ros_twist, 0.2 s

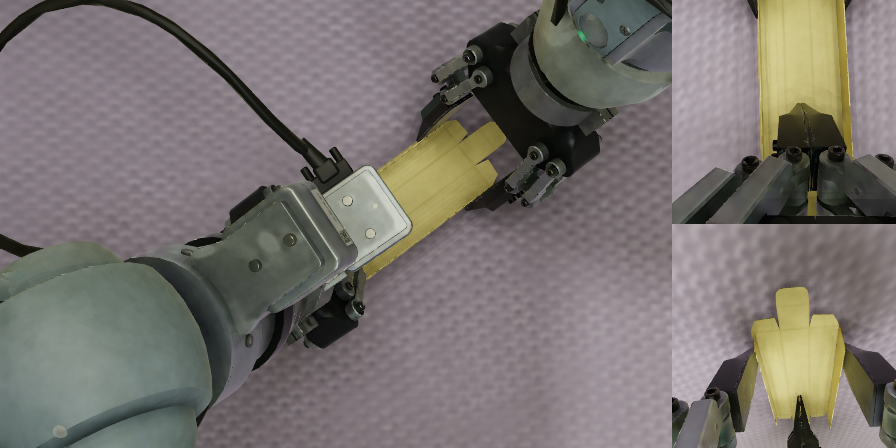R 403 -70 11, -24 34 -91, -82 -58 0, 52. L 362 -13 12, 27 -38 -88, -82 -58 0, 1. Camera 302 3 706, 9 0 -100, 0 -100 0

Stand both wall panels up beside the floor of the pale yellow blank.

right_twist: {linear: {x: 0.003, y: 0.001, z: 0.025}, angular: {x: 0.00, y: 0.00, z: 0.03}}
right_gripper: {position: 0.047}
left_twist: {linear: {x: 0.001, y: -0.002, z: 0.000}, angular: {x: 0.00, y: 0.00, z: 0.00}}
left_gripper: {position: 0.002}
